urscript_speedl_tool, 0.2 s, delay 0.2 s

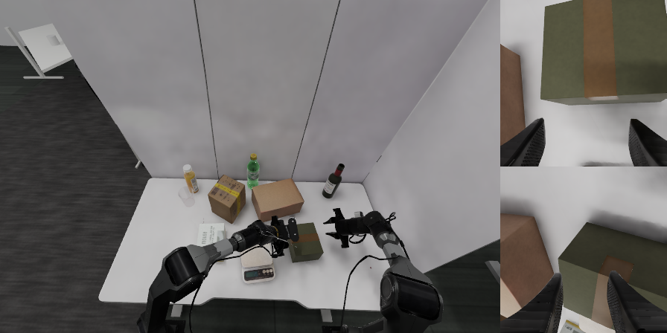R 328 823 392, -38 85 36, 13 43 -89, 32. L 145 830 361, 48 83 29, 11 27 -95, 61. Camera 956, 1 75 66, 100 -1 0

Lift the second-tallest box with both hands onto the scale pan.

speedl(in_tool([0.001, -0.126, 0.029, 0.06, 0.02, -0.16]), a=5) # right
rq_move(176) # right
speedl(in_tool([-0.079, -0.105, -0.047, 0.20, -0.19, -0.03]), a=5) # left
rq_move(99) # left
